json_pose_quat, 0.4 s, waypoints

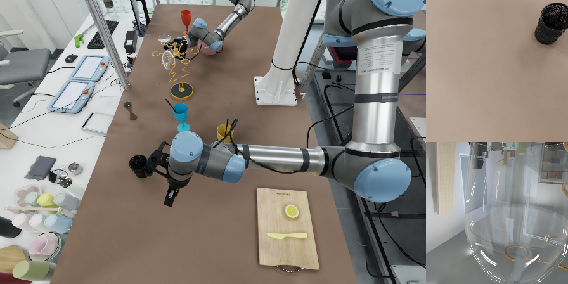R 680 -57 269, 44 83 35, -88 47 -1, 10. L 516 820 276, 23 0 -97, -25 -97 -6, 87. Camera 375 1109 1021, 1 -56 -83, -100 -3 1
{"right": {"position": [0.680, -0.057, 0.269], "rotation": [0.704, -0.297, 0.488, 0.421], "gripper": 0.010}, "left": {"position": [0.516, 0.820, 0.276], "rotation": [0.015, -0.984, 0.130, -0.117], "gripper": 0.087}}

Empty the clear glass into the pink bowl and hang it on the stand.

{"right": {"position": [0.685, -0.058, 0.267], "rotation": [0.705, -0.297, 0.488, 0.421], "gripper": 0.000}}
